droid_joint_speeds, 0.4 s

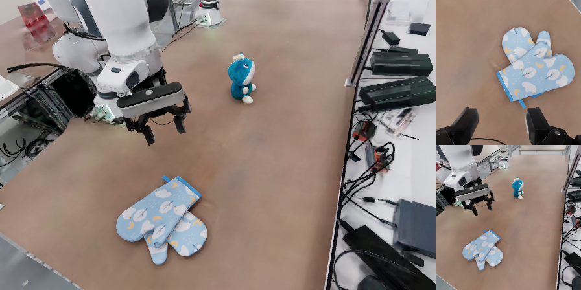R joints -17 8 -11 -104 0 115 18, 542 -291 303, 4 -5 -100, -70 -71 1, 58. Camera 878 -598 740, -34 56 -75, 90 41 -11

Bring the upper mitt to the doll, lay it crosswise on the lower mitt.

[-0.07, 0.19, -0.07, 0.06, 0.04, 0.15, 0.19, 0.00]
